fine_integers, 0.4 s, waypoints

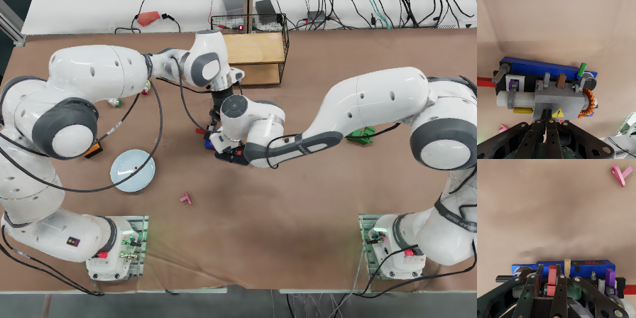R 300 44 116, 1 0 -100, 26 97 0, 23. L 390 79 156, -45 -13 -88, 1 -99 15, 0. Camera -57 34 1055, 33 2 -94, -1 -100 -2
30004,4416,11557,4031,31088,-42,2321,39002,7949,15576,29153,-438,-6944,30

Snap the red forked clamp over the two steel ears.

30069,4387,11565,4048,31085,-44,31,38709,8248,15072,29131,-494,-7024,27
